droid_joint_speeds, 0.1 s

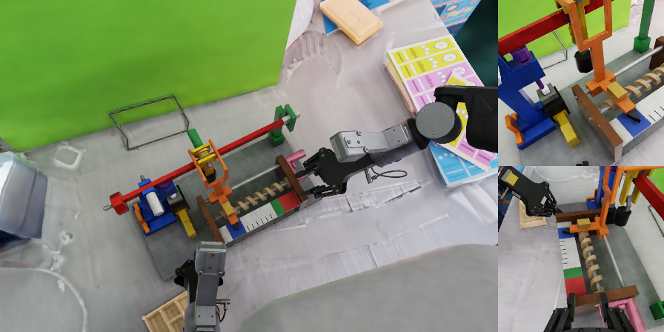R joints 54 63 -100 -90 41 -16 35, 325 -121 112, 5 81 -59, 100 -5 2, 30. L joints -8 46 86 -111 -43 5 61, 270 114 50, 75 -12 -65, -32 -93 -20, 0. Camera 117 64 928, 32 -11 -94, -32 -95 0

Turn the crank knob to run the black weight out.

[-0.01, 0.06, 0.00, 0.10, -0.09, -0.11, -0.02, 0.57, 0.17, -0.01, -0.19, 0.00, 0.07, 0.06, -0.06, 1.00]
